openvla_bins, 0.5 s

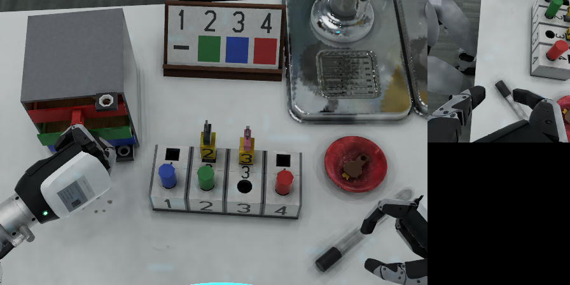R 204 135 733, -67 32 66, -5 -92 40, 33, tips 11 108 170, 8 162 177, -1 112 105, -22 117 102, -41 128 102. L -201 3 872, -10 -44 89, 95 -31 -5, 17, tips 13 116 161, 20 155 174, 17 111 102, 38 117 97, 57 126 94. Camera 843, -3 -48 -88

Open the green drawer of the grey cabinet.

128 128 128 128 128 128 99 128 128 128 128 128 128 128 128 128 128 128 128 128 128 128 133 168 105 128 128 128 0 128 128 128 128 128 128 128 128 128 128 128 128 128 128 128
